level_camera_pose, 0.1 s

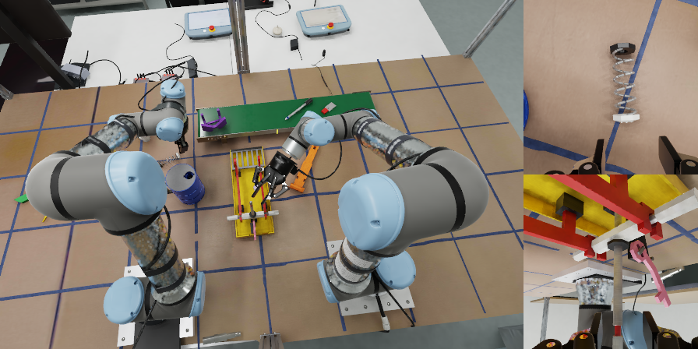R -27 854 307, -56 43 -71, 78 0 -62, 38. L -365 946 570, -24 97 -11, -47 -1 88, 49. Camera 1019, -2 91 42, 100 2 0
R493714327444543429578500438038 L409736392476597489453499588049

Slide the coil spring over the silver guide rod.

R493713327444543429578500438038 L408738392477597489453499588058
